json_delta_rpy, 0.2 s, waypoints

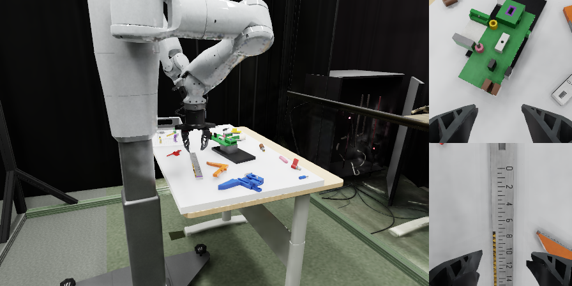R 203 62 66, 0 1 -100, 98 -18 0, 46. L 287 261 133, 32 -35 -88, -79 -61 -5, 41. Camera -75 -883 422, 33 89 -32, 94 -35 0

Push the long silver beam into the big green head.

{"right": {"position": {"x": -3.4, "y": -0.2, "z": -10.1}, "rotation": {"roll": 0.1, "pitch": 0.3, "yaw": -0.1}, "grip": 0.56}, "left": {"position": {"x": -0.2, "y": 0.2, "z": -0.2}, "rotation": {"roll": 0.1, "pitch": 0.0, "yaw": -0.1}}}
